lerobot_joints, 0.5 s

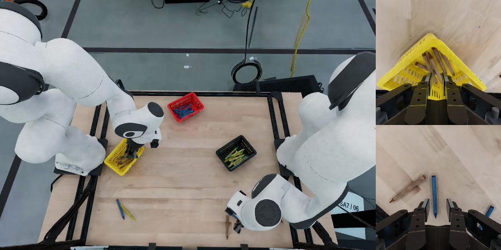R joints 40 11 2 -160 -4 170 45, -262 -207 51, 1 0 -100, 75 -66 1, 29. L joints -8 3 19 -168 -13 138 -36, 9 285 58, -22 49 -84, -96 -25 10, 18. Camera -312 4 1016, 44 1 -90, 1 -100 -1
{"right_j1.pos": 39.9, "right_j2.pos": 10.9, "right_j3.pos": 2.3, "right_j4.pos": -160.0, "right_j5.pos": -4.2, "right_j6.pos": 170.1, "right_j7.pos": 44.8, "right_grip.pos": 34, "left_j1.pos": -8.0, "left_j2.pos": 2.8, "left_j3.pos": 19.2, "left_j4.pos": -168.3, "left_j5.pos": -13.3, "left_j6.pos": 138.3, "left_j7.pos": -36.1, "left_grip.pos": 21}

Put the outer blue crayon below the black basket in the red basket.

{"right_j1.pos": 40.9, "right_j2.pos": 17.4, "right_j3.pos": 0.9, "right_j4.pos": -157.9, "right_j5.pos": -5.6, "right_j6.pos": 175.1, "right_j7.pos": 44.2, "right_grip.pos": 33, "left_j1.pos": -7.1, "left_j2.pos": -4.7, "left_j3.pos": 20.4, "left_j4.pos": -167.7, "left_j5.pos": -8.3, "left_j6.pos": 131.7, "left_j7.pos": -39.4, "left_grip.pos": 22}
